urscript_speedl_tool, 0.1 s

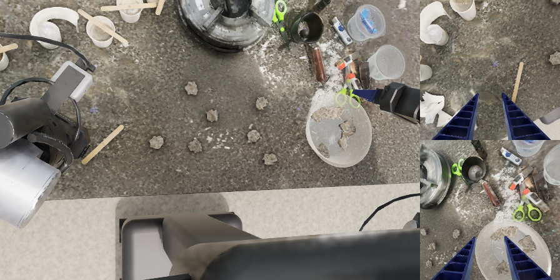R 484 587 182, -22 85 48, 94 32 -15, 47. L -105 621 107, 13 92 37, 86 9 -51, 39. Camera 734, 24 96 12, 97 -24 0

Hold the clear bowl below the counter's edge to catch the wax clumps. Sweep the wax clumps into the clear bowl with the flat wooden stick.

speedl(in_tool([-0.030, 0.051, -0.005, -0.02, -0.13, 0.17]), a=5) # right
rq_move(156) # right
speedl(in_tool([-0.023, 0.026, 0.015, -0.06, -0.13, 0.08]), a=5) # left
rq_move(176) # left
